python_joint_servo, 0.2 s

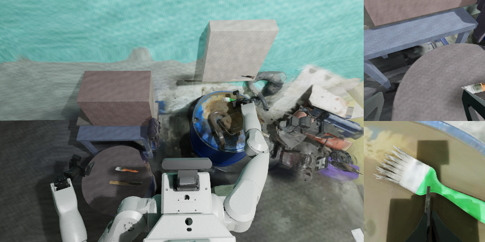R joints -65 -34 80 24 -58 -23 33, 865 -441 69, 59 23 -77, 37 -93 1, 5. L joints -42 32 51 -111 23 30 55, 344 592 193, 77 -29 -57, -35 -94 0, 89. Camera -80 38 1438, 50 -3 -87, -2 -100 2
right.servo_j([-1.138, -0.593, 1.388, 0.426, -1.010, -0.409, 0.572])
right.gripper.move(0.005)
left.servo_j([-0.730, 0.564, 0.882, -1.937, 0.393, 0.519, 0.958])
left.gripper.move(0.089)

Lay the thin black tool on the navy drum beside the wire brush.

right.servo_j([-1.153, -0.655, 1.377, 0.537, -1.017, -0.465, 0.536])
right.gripper.move(0.000)
